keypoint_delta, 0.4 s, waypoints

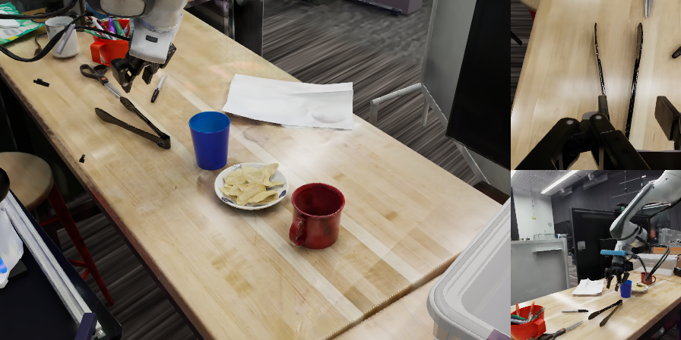R -246 565 1062, -35 87 35, 71 0 71, 48. Camera 690, 0 60 80, 100 0 0

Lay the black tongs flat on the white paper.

R520564482503500502497500496
